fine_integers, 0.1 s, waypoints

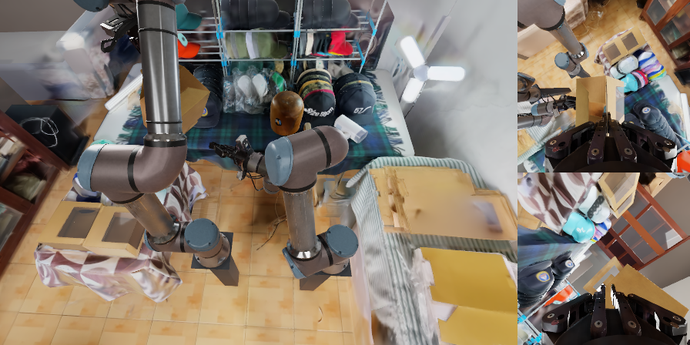R 345 248 271, 39 92 2, -68 27 68, 15. L 399 379 592, 0 0 -100, 55 84 0, 3. Camera -280 6 1073, 53 5 -85, 5 -100 -3
34549,24787,27108,-3654,17274,14729,1461,39937,37861,59220,-8954,-30103,26,279

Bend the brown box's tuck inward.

35443,24073,26137,-3335,17724,15066,1530,40006,37890,59204,-15651,-27222,-45,10
